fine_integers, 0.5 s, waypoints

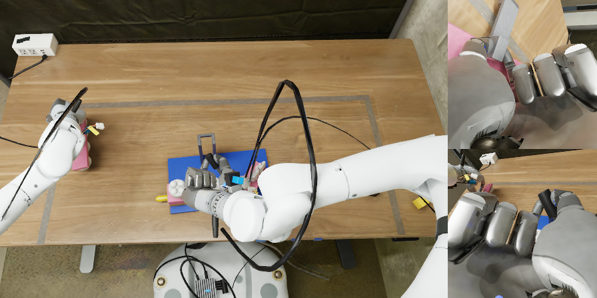R 436 9 269, 99 4 -14, 12 -81 57, 14, tips -60 -153 224, -57 -175 225, -31 -146 129, -10 -149 126, 9 -156 117. L 624 438 73, -12 59 -80, 99 17 -2, 16, tips -48 152 216, -48 177 218, -20 149 122, 1 151 118, 20 157 110. Camera 107 0 1036, 42 -2 -91, -6 -100 0
43623,950,26949,20176,6859,17735,1441,-5973,-15265,22440,-5675,-17525,22543,-3060,-14629,12912,-990,-14880,12577,933,-15564,11738,62389,43805,7296,-16718,-19676,-5398,1551,-4780,15177,21563,-4762,17746,21753,-1994,14946,12159,88,15132,11801,2014,15725,10984

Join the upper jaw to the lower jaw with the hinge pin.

43617,968,26958,20197,6852,17742,0,-5977,-15259,22443,-5679,-17535,22546,-3061,-14630,12911,-997,-14894,12560,933,-15565,11738,62869,43800,8514,-16714,-19816,-5565,0,-4779,15176,21564,-4761,17744,21753,-1994,14946,12158,87,15133,11800,2014,15725,10983
